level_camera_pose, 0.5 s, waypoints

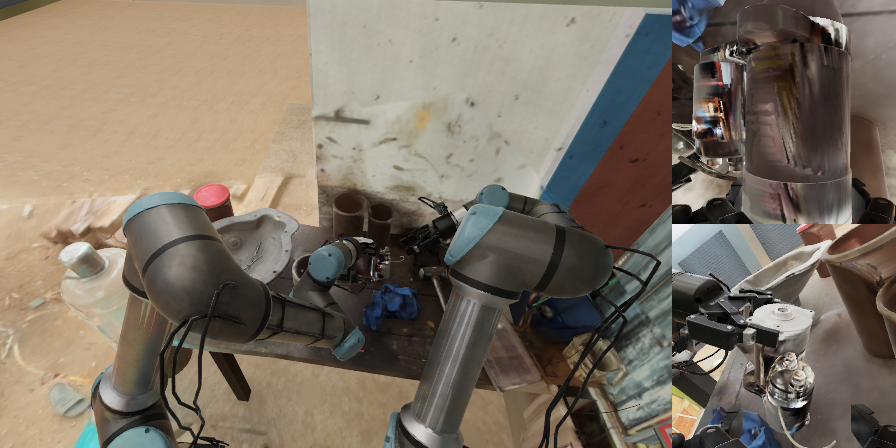R 218 796 684, -86 46 -21, 6 51 86, 88. L 83 785 693, 34 59 73, -94 17 29, 80. Camera 925, 1 71 70, 100 -1 0
R555699421414546479506551586088 L521696423534559573406517529080

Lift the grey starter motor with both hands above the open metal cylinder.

R540709415411541479507557582087 L521696423533559573406517529040
